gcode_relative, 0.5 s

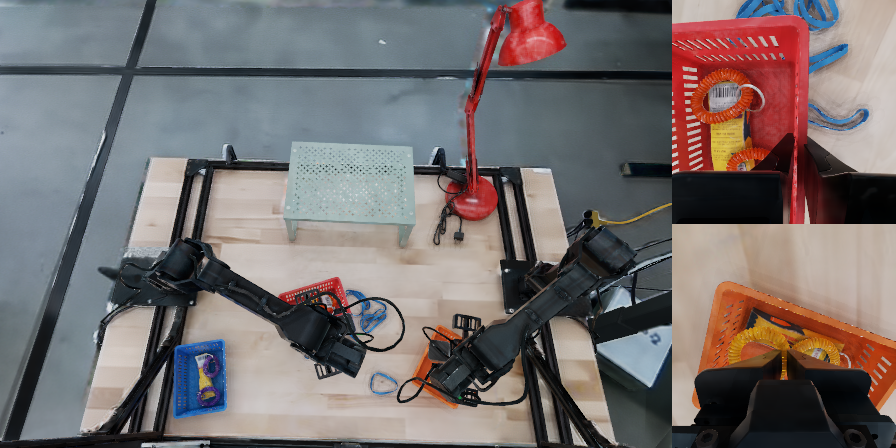R -184 -239 59, 2 -2 -100, -99 17 -2, 3. L -127 69 91, 27 -10 -96, -92 -32 -22, 3. Camera -300 40 1019, 43 0 -90, 2 -100 1

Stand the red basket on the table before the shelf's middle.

T1 G91 G1 X0.0 Y-1.9 Z-13.7 A0.0 B0.0 C0.0 S0.0
T2 G91 G1 X106.0 Y-61.2 Z-14.3 A0.3 B0.5 C-5.2 S0.0
